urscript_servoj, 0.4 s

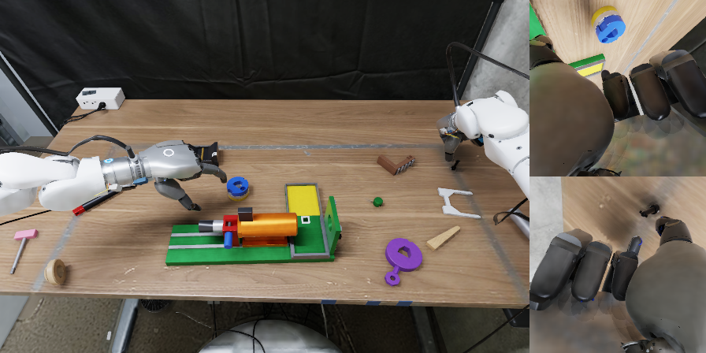R joints -19 -38 -26 -58 -75 5 39, 679 -493 49, -17 -47 -87, -93 36 -1, 27, tips -56 -147 227, -54 -182 226, -27 -140 130, -8 -146 122, 9 -152 116. L joints 26 65 51 -88 49 -41 22, 499 158 101, 20 -27 -94, 71 -62 33, 72, tips -70 131 219, -71 218 218, -28 152 127, -8 158 118, 9 162 111. Camera 64 4 642, 67 3 -74, 2 -100 -2
servoj([-0.3300, -0.6572, -0.4618, -1.0159, -1.3132, 0.0922, 0.6865]) # right
rq_move(184) # right
set_thumb([-0.056, -0.147, 0.227]) # right
set_index([-0.054, -0.182, 0.226]) # right
set_middle([-0.027, -0.140, 0.130]) # right
set_ring([-0.008, -0.146, 0.122]) # right
set_little([0.009, -0.152, 0.116]) # right
servoj([0.4499, 1.1278, 0.8827, -1.5343, 0.8521, -0.7192, 0.3809]) # left
rq_move(63) # left
set_thumb([-0.070, 0.131, 0.219]) # left
set_index([-0.071, 0.218, 0.218]) # left
set_middle([-0.028, 0.152, 0.127]) # left
set_ring([-0.008, 0.158, 0.118]) # left
set_little([0.009, 0.162, 0.111]) # left

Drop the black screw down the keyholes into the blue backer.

servoj([-0.3227, -0.6594, -0.4689, -0.9449, -1.3136, 0.1230, 0.6262]) # right
rq_move(187) # right
set_thumb([-0.056, -0.146, 0.227]) # right
rq_move(59) # left
set_index([-0.071, 0.217, 0.218]) # left
set_ring([-0.009, 0.158, 0.118]) # left
